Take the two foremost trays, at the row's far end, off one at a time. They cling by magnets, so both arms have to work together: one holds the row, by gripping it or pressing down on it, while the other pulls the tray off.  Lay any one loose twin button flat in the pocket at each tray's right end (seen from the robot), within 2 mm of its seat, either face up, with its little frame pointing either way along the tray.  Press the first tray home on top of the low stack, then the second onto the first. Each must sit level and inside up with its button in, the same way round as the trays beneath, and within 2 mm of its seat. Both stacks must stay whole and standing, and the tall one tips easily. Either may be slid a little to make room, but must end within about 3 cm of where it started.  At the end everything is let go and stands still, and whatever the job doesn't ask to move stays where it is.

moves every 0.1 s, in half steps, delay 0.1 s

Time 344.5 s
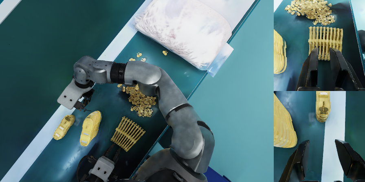C582 R448677262467580450416499554042e507627274 L482673226546552572584500446016e486652154

R507496515495504503500
R505494511
R500494504
R499496503
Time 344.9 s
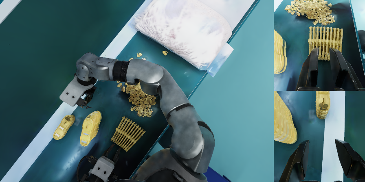C582 R449676264466579450416498555042e509627275 L482673226546552572584500446016e486652154

R498496501
R498496504
R498496504
hold
hold
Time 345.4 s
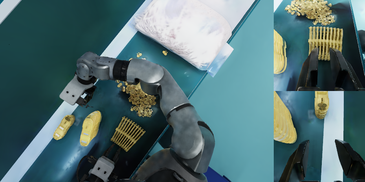C582 R449676265465579449417499556042e509627275 L482673226546552572584500446016e486652154

hold
hold
R522502512497500495473
R545504526493498493473
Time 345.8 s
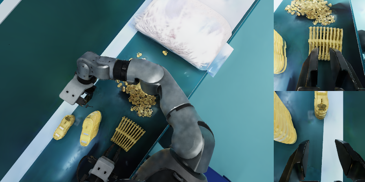C582 R449676265465578449417499556036e510627275 L482673226546552572584500446016e486652154

R565504516488498489486
R573502496484498486500
R573498480483496485500
R565494461481496486500
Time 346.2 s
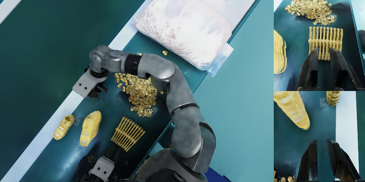C582 R460677269470577444418508556016e516628278 L482673226546552572584500446016e486652154

R560494450480496484500
R561494442479496482500
R557498437479498482500 L504508507
R554502440480498484500 L509516513
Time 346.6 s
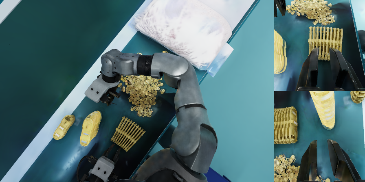C582 R472677262479573435418523553016e524628279 L482673226546552572584500446016e486652154

R546502445484498486500 L511520517
R530502465489498490500 L508514512
R520506468492498491500 L506514510
R516512469493500493500 L506514510
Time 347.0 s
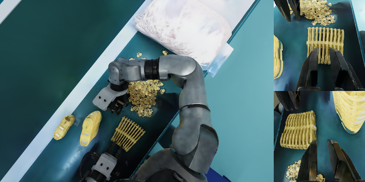C582 R480677252485567428420535549016e529628279 L484676229546552572584499446016e486653156

R515514467493500493500 L506514510
R512512471493500493500 L505512508
R510510475494498494500 L504510507
R509508477497498495500 L504508507
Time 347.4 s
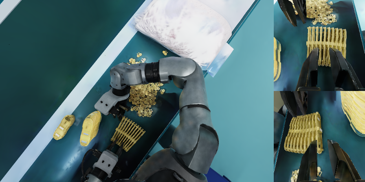C582 R482679248488565425422540548016e530629279 L485678230546552572584499446016e487654157

R507512481 L503510505
R508516486498500497500 L502510503
R507518488 L501512502
R505516492 L501510502
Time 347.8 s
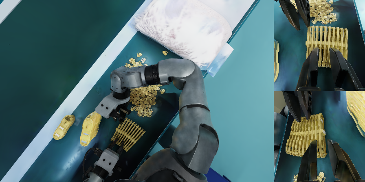C582 R482680245489564424422542547016e530631278 L485679231546552572584499446016e487654157

R504512495 L501506502
R505508497
R505506497
R503506498
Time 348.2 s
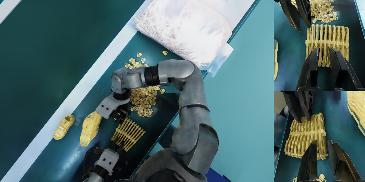C582 R483681245489564424423543547016e530631278 L485680231546552572584499446016e487654157

R503506498
R503504498
R502504499
hold
hold
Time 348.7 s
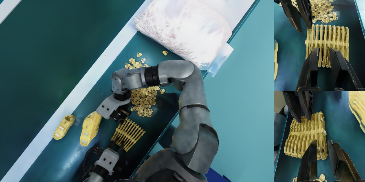C582 R483682245489564424423543547016e530631278 L485680231546552572584500446016e487654157

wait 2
R500500500
R501502502 L500504500
R502504503 L500506500
R502506503 L500508500
R505504504 L500508500
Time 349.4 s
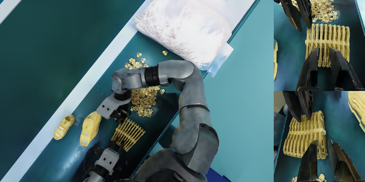C582 R483682245489564424423542547016e530632278 L485681231546552572584500446016e487654157

R505504504 L499510498
R504504507 L498512497
R504504510 L496516493
R504504510 L496516493495496496500
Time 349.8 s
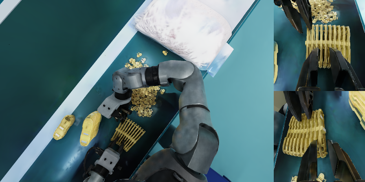C582 R484683245489564424422543547016e530632278 L485681231547551572583502445016e487654157

R504504510 L497514492493496497500
R502504511 L497512492493496497500
R502504511 L497512492493496497500
R501506509509498504500 L497512492493496497500
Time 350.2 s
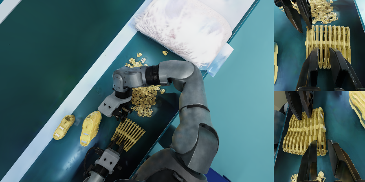C582 R484683246490563423422543546016e530632278 L485681231547550573583503445016e487654157

R499506506519496512500 L498512494493496497500
R498506501527496516500 L497512492493496497500
R496506498530498517500 L497512492493496497500
R496506498521500510500 L497512492493496497500
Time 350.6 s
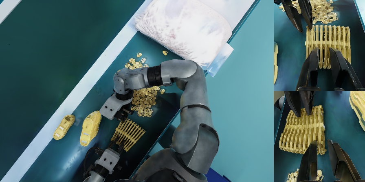C582 R484683246487570429418533547016e532631278 L485681231547550573583502445016e487654157

R499504498510500505500 L497512492493498497500
L497512492493498497500
L498512494493496497500
L497512492492496498500
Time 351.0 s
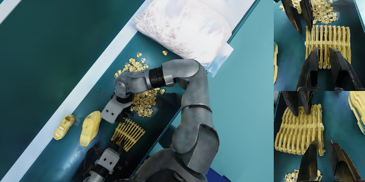C582 R484684246485573434417527549016e533630278 L485681231547550573583502445016e487654157

L497512492492496498500
L497512492493498500500
L497512492494498499500
L498512494494498499500
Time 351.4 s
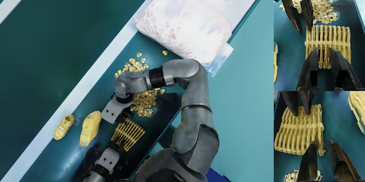C582 R484684246485574434417527549016e533630278 L485681231547550573584502445016e487654157

L498512494
L498510494
L498510494
L498510494
L498510494
L498510494
L498510494
L498510494
L498510494
L498510494
R494504499511498510500 L498510494
R490506495523498521500 L498510494
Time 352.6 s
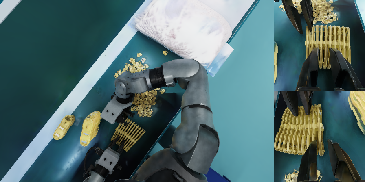C582 R484684246484574435417526549016e533630278 L485681231547550573584502445016e487654157

R485506491532498527500 L498510494
R481506488534498531500 L498510494494498499500
R484500486520498520500 L498510494494498499500
R489498486506498510500 L498510494494498499500
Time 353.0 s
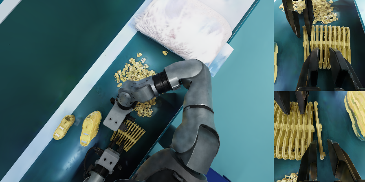C582 R481686245473582449415505552016e535630278 L485681231547550573584502445016e487654157

R494496490 L498510494494498499500
R494496490 L498510494494498499500
R497496492498496501484 L498510494
R497494492498496501484 L498510494
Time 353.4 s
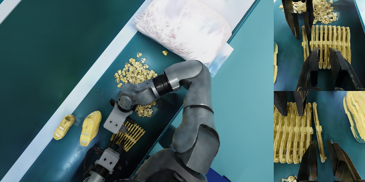C582 R481686245471582451415501552010e535630278 L485681231547550573584502445016e487654157

R497494492 L498510494
R496494493 L498510494
R496496493 L498510494
R487488513 L498510494
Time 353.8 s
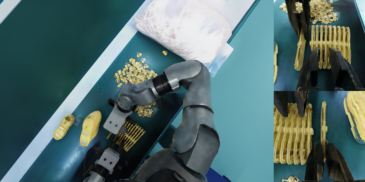C582 R481686244472582451415502552004e535630278 L485681231547550573584502445016e487654157

R477482531 L498510494
R477484557503494508497 L498502494
R486490571505492511497 L498496494
R493496559504492510497 L498496494494498499500
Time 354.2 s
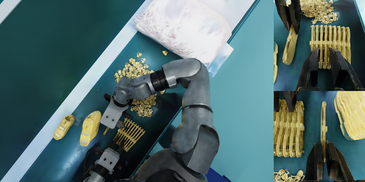C582 R478684249471582451413500550004e533629279 L485681231547550573584502445016e487654157

R493496552504492510497 L497484492
R493494549504492510497 L497472492
R493494549505494508497 L497466492
R494494539504496507497 L499468498
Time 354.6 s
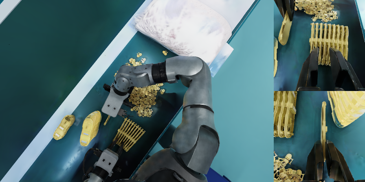C582 R477684258470581450411494544004e534628279 L485680230546553572585498447016e487654156

R496494524503498505497 L500474493504504502500
R497496514 L500476488504504502500
R496494509 L500478488504504500500
R496496509 L499478491504504500500
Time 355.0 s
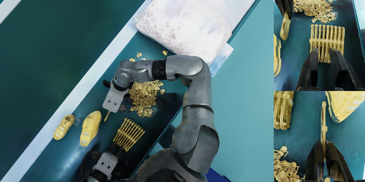C582 R477684261469581450410492542004e534627280 L484677228545554571585499447016e487653155

R495496508 L501478490504506500500
R495496508 L501478490506506501500
R497496507 L502480492504504500500
R498496504 L501482497506504501500
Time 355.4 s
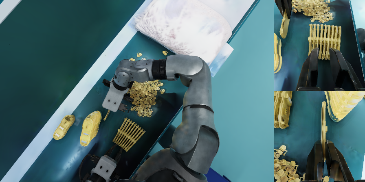C582 R477684262469581451410491543004e534627280 L484675226547554570584498446016e486652154

L503486501504502500500
L503488501
L504490502
L502490503507502500500
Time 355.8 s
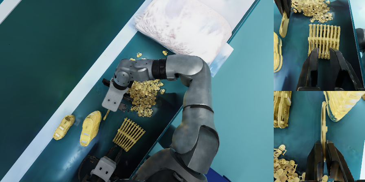C582 R476684262468581451410491543004e534627280 L484674225547554570584498446016e486652153

L502490503506504501500
L502492503
L501496502
hold
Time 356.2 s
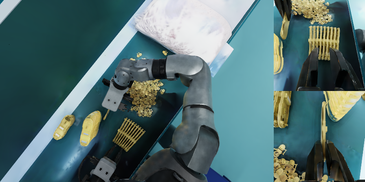C582 R476684262468581451410491543004e534627280 L484673225547553571583499445016e486652153

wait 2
R500504500
R500510500
R502512499
R501514494
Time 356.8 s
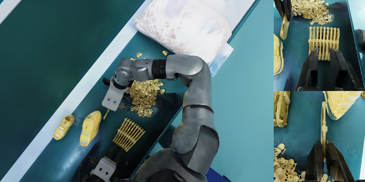C582 R476684263468581451410491543004e534627280 L484673225547552571583500445016e486652153

R503512493
R503510493
R519498485499500498527
R534488479499500498527
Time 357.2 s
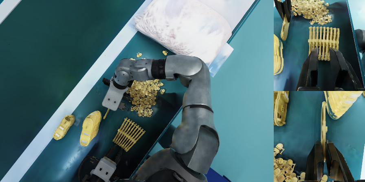C582 R477685263468582452410490543008e534627279 L484673225548552571583500444016e486652153

R544474487497500499518
R542462502
R526466512494516502494
R513472513493530500494
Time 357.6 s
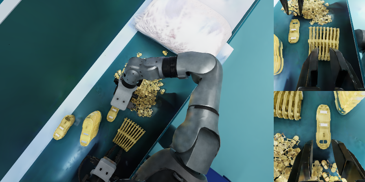C582 R484681264468583454411491544028e541622280 L484673225548552571583500444016e486652153

R502486511493542497500
R499494513493546497500
R498500508493548497500
R498502511495550496500
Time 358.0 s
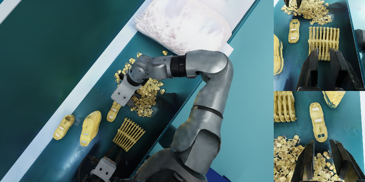C582 R485678267459582460424492564024e545618280 L484673225548552571583500444016e486652153

R498504508494548494500
R498506508494548494500
R501506509496548493500
R502506511496548493500
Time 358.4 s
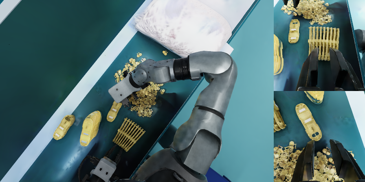C582 R484678270450582472446495584024e547618279 L484673225548552571583500444016e486652153

R504506510496548493500e509520492
R503508508494548494500e508526490
R500506507495548496500
R498504511497548495500
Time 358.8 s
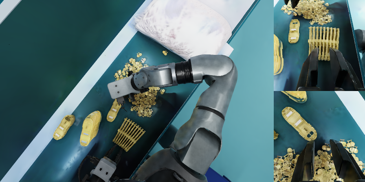C582 R483679272446583487472498596024e548621278 L484673225548552571583500444016e486652153

R502506506496548493500
R503508505494546494500
R506508506493546493500
R504508507493546493500
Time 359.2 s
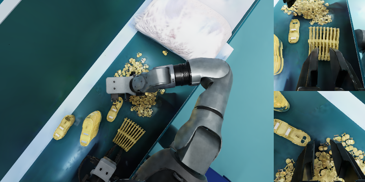C582 R482680275446584502501499600024e547625277 L484673225548552571583500444016e486652153

R505510508493548493500
R504508507494546494500
R504510507496546493500
R506510506496546493500
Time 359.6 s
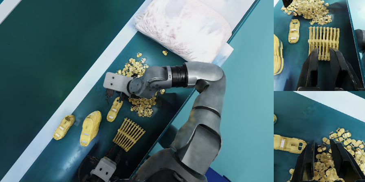C582 R482680277451586515530500596024e545631275 L484673225548552571583500444016e486652153

R504510507494548494500
R503508508494548494500e485544476
R503514505494546494500e483546473
R504516507494544494500
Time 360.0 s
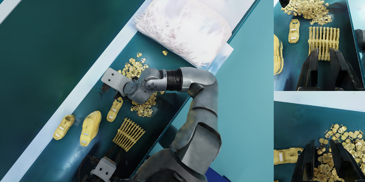C582 R481681279459587527556501583024e543637273 L484673225548552571583500444016e486652153

R507520507497530495500
R506522498496516498500
R505522497498508497500
R504522495
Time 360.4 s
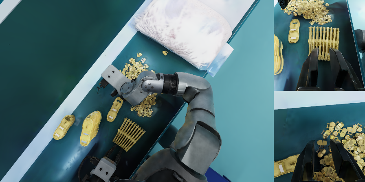C582 R482684281465588532569501572024e540641269 L484673225548552571583500444016e486652153

R503524493498504497500e496522479
R502516492e497522481
R503510493
R506504498
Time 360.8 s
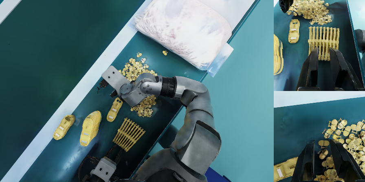C582 R481686281467589532572502570024e540644267 L484673225548552571583500444016e486652153

R505506492
R505506492
R504506491
R501504494
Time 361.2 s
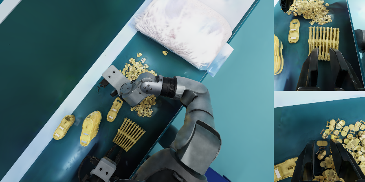C582 R482687281467589532572501570024e540644267 L484673225548552571583500444016e486652153

R500502496
R500502496
hold
hold
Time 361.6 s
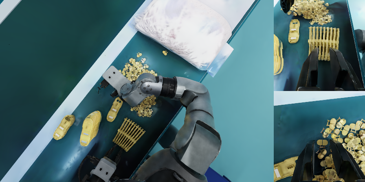C582 R482687281468589532571501570024e540644267 L484673225548552571583500444016e486652153

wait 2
R502506499501506502500
R503512501501512502500
R501514502501512502500
R500512504500508500500
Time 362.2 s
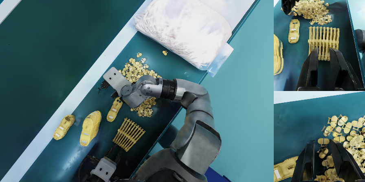C582 R482688280468589533573501568024e540645266 L484673225548552571583500444016e486652153

R503512505
R502508503
R501504502500502500489
R501502502500502500489e499506491
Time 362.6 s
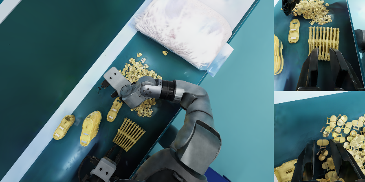C582 R482690281469589534575501566024e540646265 L484673225548552571583500444016e486652153

R500502500500502500494
hold
R504502502
R504502502
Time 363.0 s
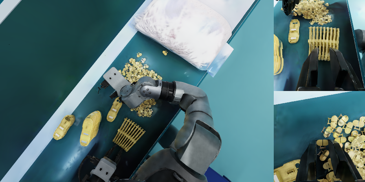C582 R482690280469589534575501566018e539646264 L484673225548552571583500444016e486652153

R503480501500500500506
R503456501500498500500
R497452492498482501500
R493460485498466501500
R494474483498458501500
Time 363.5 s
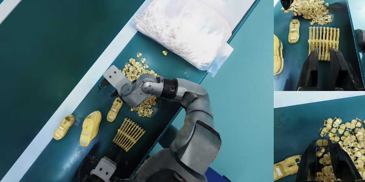C582 R483684281469589534572499569018e540644266 L484673225548552571583500444016e486652153

R492482479498454504500
R492488479498452504500e502488511
R493488485499452503500e500488512
R494490490501454502500
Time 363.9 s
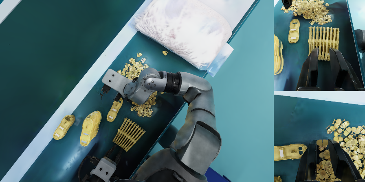C582 R483682277460589522550502586018e541641270 L484673225548552571583500444016e486652153

R495490489503454501500
R495494489503456501500
R497496488501454502500
R497498488501454502500e508460523
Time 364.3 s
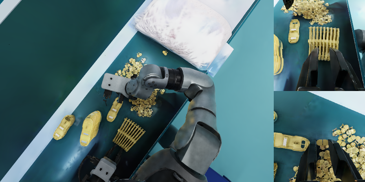C582 R482681275455589510525502597018e542637272 L484673225548552571583500444016e486652153

R495496489501454502500
R492496484502454503500
R494498483501454502500
R493498485501454502500
